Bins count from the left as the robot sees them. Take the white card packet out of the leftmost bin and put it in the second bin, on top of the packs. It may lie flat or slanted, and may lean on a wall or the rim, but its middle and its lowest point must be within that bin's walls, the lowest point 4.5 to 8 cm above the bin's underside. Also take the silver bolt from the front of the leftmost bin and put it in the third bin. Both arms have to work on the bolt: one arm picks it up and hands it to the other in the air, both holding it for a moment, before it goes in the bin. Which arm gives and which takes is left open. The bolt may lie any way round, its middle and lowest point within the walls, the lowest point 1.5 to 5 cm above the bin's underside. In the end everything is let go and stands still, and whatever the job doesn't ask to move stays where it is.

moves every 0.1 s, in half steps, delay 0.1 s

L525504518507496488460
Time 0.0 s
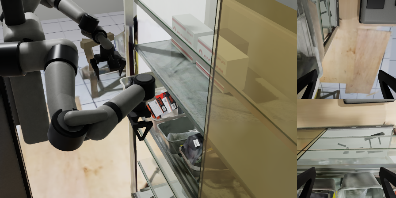C532 R490691502501600497469503595089e452631428 L457687590501600501407501464089e387601623

L550510538513490475460
L541510534510490478470
L536514530510492478490
L550514538514490473500e515514499
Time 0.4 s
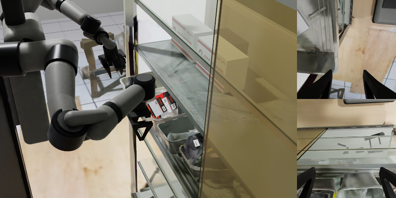C532 R490691502501600497469503595089e452631428 L465687596514599508410516460044e388603623

L536512530511492481500e518506498
L533518527509490482500
L552512532512488473500
L541516528510490480500
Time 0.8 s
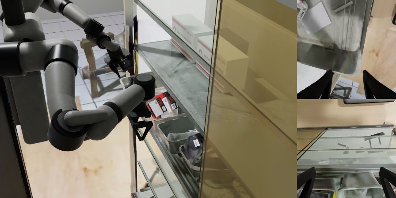C532 R490691502501600497469503595089e452631428 L474689603530594517417535456044e391607623

L527540521506488485500
L542544526506484477500
L532546523504484482500e521556495
L527552512500484489500e524554492
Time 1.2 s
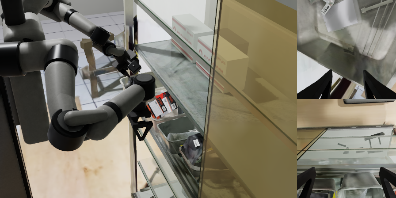C532 R490691502501600497469503595089e452631428 L483695609542587526428549451044e395617623

L546546515498482489500
L560542518497480484500
L528538506496488492500
L532526501493484491500
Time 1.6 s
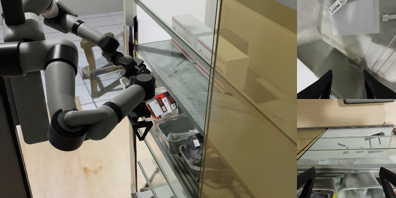C532 R490691502501600497469503595089e452631428 L492703613546584530439554442044e400629621

L547524500488474485500
L549526495485468482538
L528530481482470485538
L517530477480470484525
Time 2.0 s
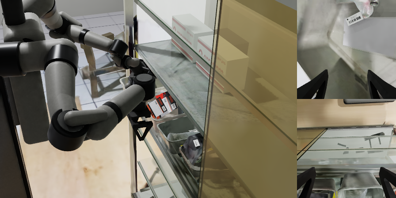C532 R490691502501600497469503595089e452631428 L501706614550581532457555429067e403641617

L512528479480470484506
L506528477480470486500
L505526476480470486500e488594434
L504520478480470486500e488594423
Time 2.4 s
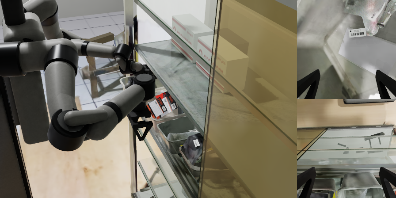C532 R490691502501600497469503595089e452631428 L505709612553578533484547413081e403658607

L502520471477470487500
L500520472477470487500
L502512484480468486500
L499514485480470486500e497556409
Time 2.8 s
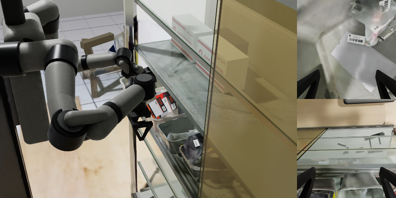C532 R490691502501600497469503595089e452631428 L506712609554578533504536407081e402671594

L497518484478470485500e500552402
L497520486477468487500
L497518490477468487500
L507508498481468487500
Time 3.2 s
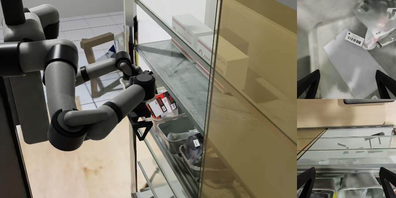C532 R490691502501600497469503595089e452631428 L506714606554578532530517406081e404679575

L509508499485472490500e529510415
L506508496488480493500e528506425
L507508492487482495500
L506508496489482496500
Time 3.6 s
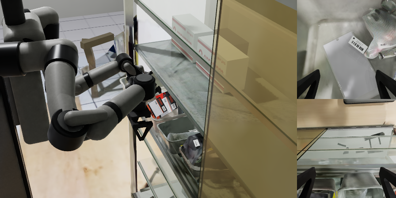C532 R490691502501600497469503595089e452631428 L508715606554578532544507410081e409681563

L506508500491480497500
L504508501491482497500e528490447
L499506502496490499500e519494460
L500504496
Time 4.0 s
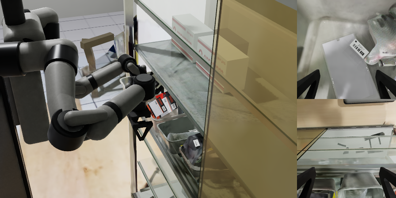C532 R490691502501600497469503595089e452631428 L510716606552579533554500416081e414680555

hold
L497502501
L497502503
hold
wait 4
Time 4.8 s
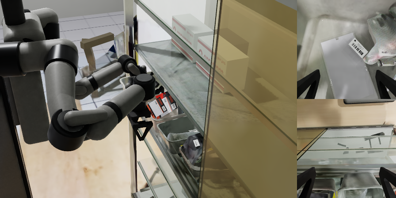C532 R490691502501600497469503595089e452631428 L509717605552579533554499416081e414679553

hold
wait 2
L500504500
L502508501
L501510503
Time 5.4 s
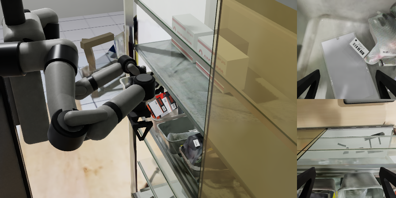C532 R490691502501600497469503595089e452631428 L510717606552578533555499416081e414679553

L500512500e510496480
L499512502e509494476
L500512496
L501512498
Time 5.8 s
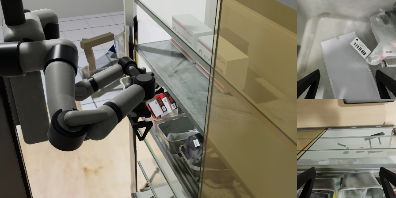C532 R490691502501600497469503595089e452631428 L510719606552578534554500416081e415679551

L497514501
L497514501
L499512502e507496486
L500500500
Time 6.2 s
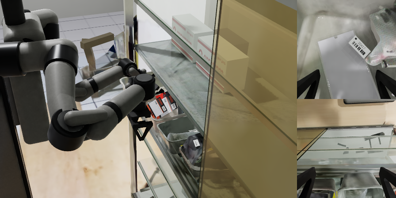C532 R490691502501600497469503595089e452631428 L510720606553578534554500416081e415679550

L500500500500500500500
hold
hold
L500504500500500500495
L500504500500500500495
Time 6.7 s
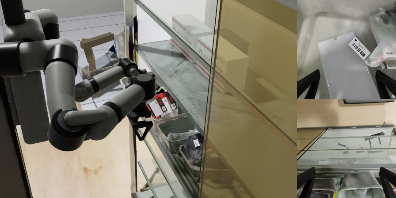C532 R490691502501600497469503595089e452631428 L511720606553578534554500416080e416678549

L498504499500500500460
L498504499500500500460
L498504499499500502460
L498504499499500502460
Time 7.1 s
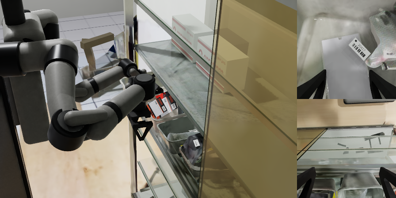C532 R490691502501600497469503595089e452631428 L511720606553577534554500416061e416678548

L498504499499500502460
L498504499499500502460
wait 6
L493498508
L488494515
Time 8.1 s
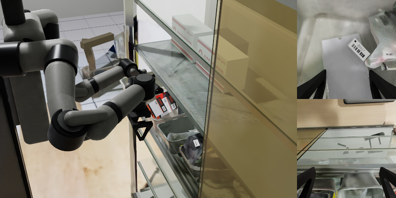C532 R490691502501600497469503595089e452631428 L511720606554577534554500416061e416678549

L480492525
L476494530
L485480518
L492466505
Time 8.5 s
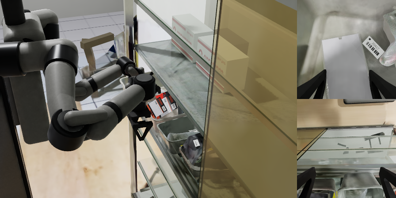C532 R490691502501600497469503595089e452631428 L507720610552578534554501416061e414679551

L498464495508514503490
L498470489515528510490
L488480493520532516490
L487476500522530517490
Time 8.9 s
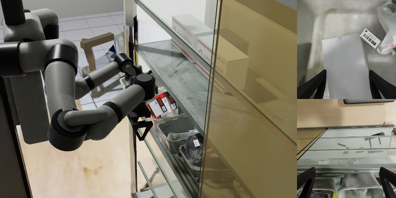C532 R490691502501600497469503595089e452631428 L504718609551580532544508411061e410681557

L491474501522530515490
L491476501522530515490
L489476507522530515490
L491476507522532515490
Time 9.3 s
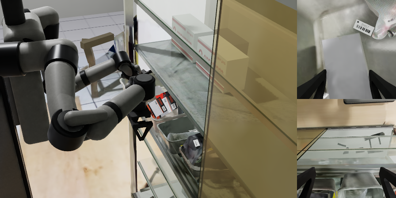C532 R490691502501600497469503595089e452631428 L501715608548582533523525406061e404681571

L492476510524532515490
L494478511524532515490
L497478509523532513490
L497476508521532512490
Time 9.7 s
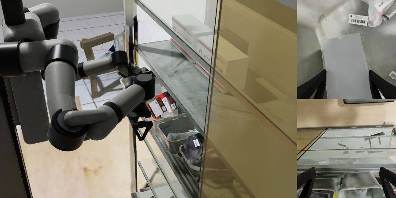C532 R490691502501600497469503595089e452631428 L499712610545582535498540408061e400675587

L502478501522534510490
L505478498523534508490
L508478495521536506490
L510476495522536504490
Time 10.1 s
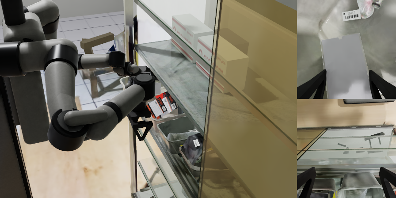C532 R490691502501600497469503595089e452631428 L498710611546581537475552418061e398666601

L510474497522536499490
L508476496522536499490
L505480498522536498490
L507480498523536496490
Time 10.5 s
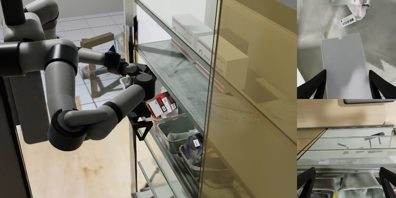C532 R490691502501600497469503595089e452631428 L499707611554576537456562435061e395657609

L505480498522534493490
L502480494522534491490
L491468479523536489490
L479462464521536489490
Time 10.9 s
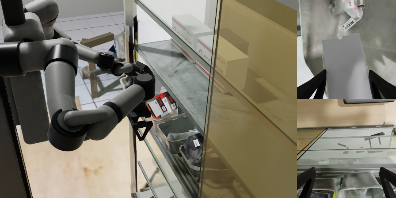C532 R490691502501600497469503595089e452631428 L499703611566567534445574460061e390649616

L470442438514532486490
L462434420506530485490
L477442413498524489490
L492464424496518494490
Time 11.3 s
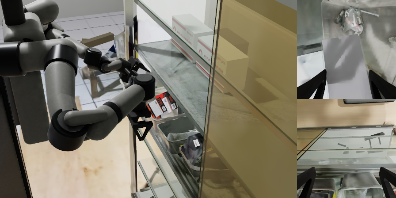C532 R490691502501600497469503595089e452631428 L494690598578558523447581477061e385641620

L503470424493516495490e520482503
L504474444495512496490e522478504
L517474449494510493490
L524488436492510497490
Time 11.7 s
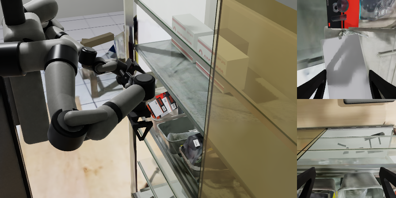C532 R490691502501600497469503595089e452631428 L494689588580558516446581479061e386639620

L521498414489512500490
L516496440492508499490
L522492446492508497490e537502492
L526500437494510500490e545504487
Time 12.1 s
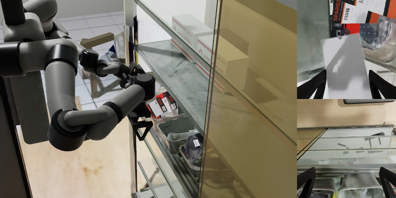C532 R490691502501600497469503595089e452631428 L497689577581558508445580478061e391643618

L531498422492512499490
L523490443492508497490
L525504450494506500490
L529518455497506503490
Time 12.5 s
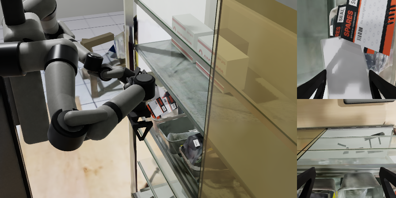C532 R490691502501600497469503595089e452631428 L503689567581558502444579477061e399645615

L531520450494508504490
L525506456496508500490
L522506470496506500490
L521508482497504501490
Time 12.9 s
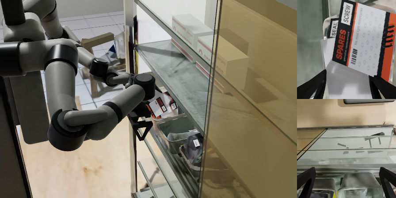C532 R490691502501600497469503595089e452631428 L508695561579561499441577477061e404649611

L518508487497504503490e517498495
L515504488e514496497
L513500488
L511500487496504499490
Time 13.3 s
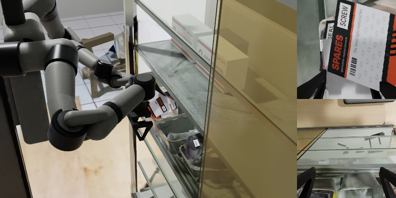C532 R490691502501600497469503595089e452631428 L511697561578562499439576478061e406649610

L510498489
L510500489497504501490
L509502486
L509498488
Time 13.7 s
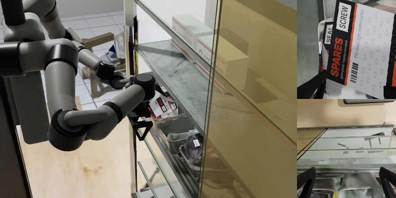C532 R490691502501600497469503595089e452631428 L512698561578563498438576478061e407650609

L504496489
L500496487
L500496487
L500496487
L500496489
L500496489
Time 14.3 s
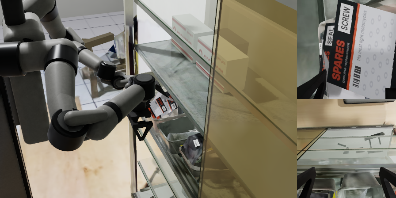C532 R490691502501600497469503595089e452631428 L513698560578563497438576478061e408650609

L500496489
L499496491
L499496491
L499496491
L499498491
L499498491
L500498494
L501498492
L500498494
L500496494
L500496494
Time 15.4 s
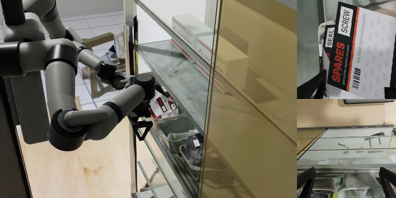C532 R490691502501600497469503595089e452631428 L513698560578563497438576478060e408650609

L500498496
L500498496
L500498496
L500498496
L500498494
L500498496
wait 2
L499500497500500500514
L499500497500500500512
L501500498500500500511
hold
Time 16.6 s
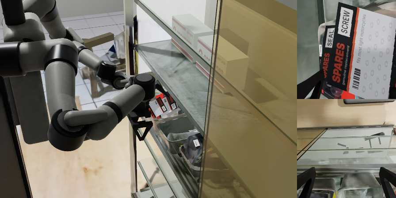C532 R490691502501600497469503595089e452631428 L513698560578563497438575478070e408650609

hold
hold
hold
L475476497500498496500
L450452496501496492500
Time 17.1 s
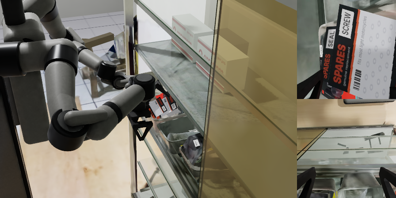C532 R490691502501600497469503595089e452631428 L513697559578562496438576478070e408649609

L449464528503490499460
L466492568505482510460
L475502591505476515465
L472506581503476514485
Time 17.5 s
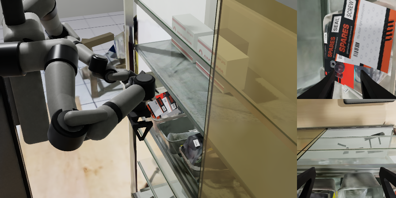C532 R490691502501600497469503595089e452631428 L505692565577564502438574474030e403646613

L472508575503478514500
L471514572503478516500
L475528568500476517500
L479540563500476517500
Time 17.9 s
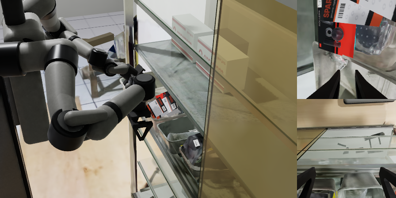C532 R490691502501600497469503595089e452631428 L500693579569571514436569466021e400643616

L482542553499478515500e500502500
L487552553496474516500
L505544555495472513500
L508530541495480509500
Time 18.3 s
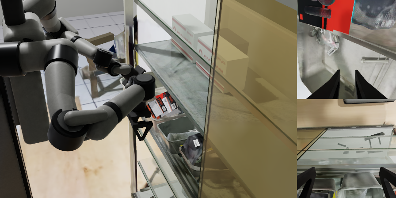C532 R490691502501600497469503595089e452631428 L498701590558578524436561454021e401644615

L512528532489478507500
L522526538483470506500
L526530539480466501500
L517534523477468498500
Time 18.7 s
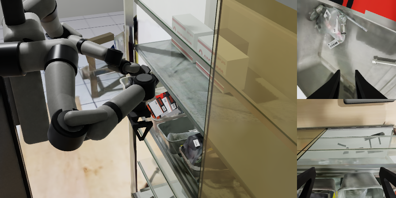C532 R490691502501600497469503595089e452631428 L503705599551582527444555438021e404649612

L504540508475470497515
L500536506476470495515
L497526501477470494509
L494524498476470495500
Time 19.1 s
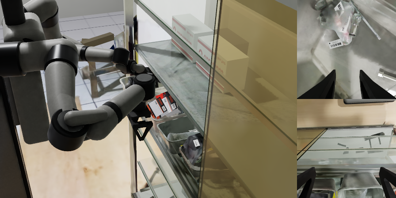C532 R490691502501600497469503595089e452631428 L506709602549584523461545420035e404659605

L490522492475470497500
L490516492476470495500
L490512488474472495500
L488512487474472497500
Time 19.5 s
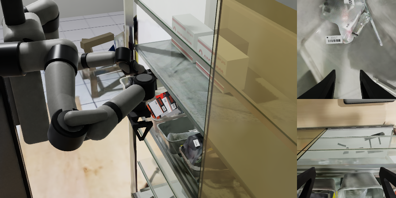C532 R490691502501600497469503595089e452631428 L505713602548586517482529406035e403669595

L483510487473470498500
L485508484473472498500
L484510481474472501500
L479514482473472503500
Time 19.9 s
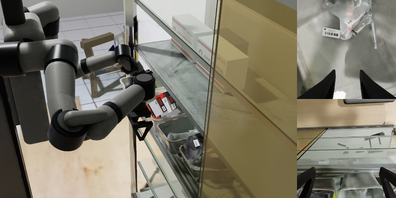C532 R490691502501600497469503595089e452631428 L503714599547588510501511401035e404675585

L482512480473474505500
L483512483476478506500
L488508487483484505500
L486510491487488506500
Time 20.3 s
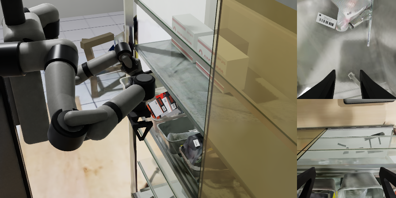C532 R490691502501600497469503595089e452631428 L501714595545589502515494401035e406678578

L484514496488488508500
L485512499489490507500
L488508498489490507500
L488508493489490507500
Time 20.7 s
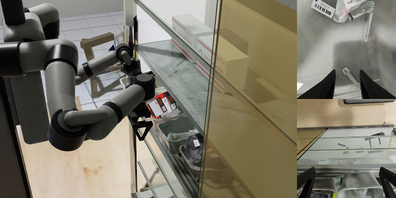C532 R490691502501600497469503595089e452631428 L499716594542591497522486403035e407678577

L490510498496494505500
L493504502
L495502502
L495504502
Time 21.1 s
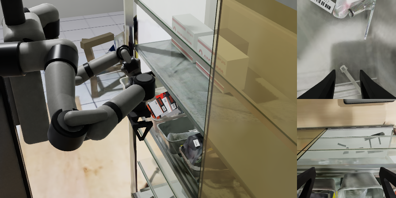C532 R490691502501600497469503595089e452631428 L498717593541591495525483405035e407678577

L495504502
L497504503
L497502503
L495502502
L495504502
L495504502
L497504503
L495504502
L495502502
L495502502
L497502503
L497502503
L495504502
L495504502
L495504502
L495504502
L497504503
L497502503
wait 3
L499506502
L501510503
L503510503
L502512501
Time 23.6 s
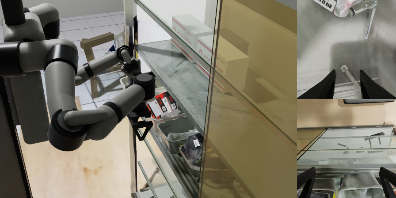C532 R490691502501600497469503595089e452631428 L498718593540592495526484405035e407678577

L503512499e502504488
L501514498e504504484
L503510492
L500514489
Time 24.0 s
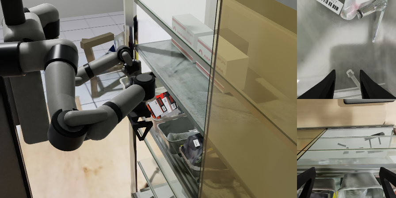C532 R490691502501600497469503595089e452631428 L499719595541591497526485405035e408679576

L500514496
L500514496
L500500500
L500500500
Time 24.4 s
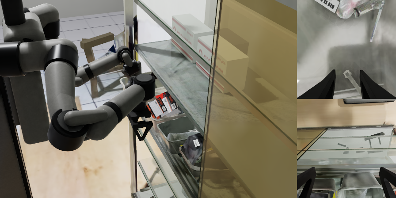C532 R490691502501600497469503595089e452631428 L499720594541591496526484405035e407679576

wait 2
L499506497500500500495
L499512497500500500495
L500508500500500500466
L501508498500500500469
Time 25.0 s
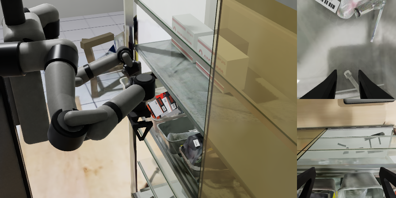C532 R490691502501600497469503595089e452631428 L499720595541591496526485405024e407679576

L499506497500500500484
L499504497500500500490
L499506497500500500490
L499506497500500500490
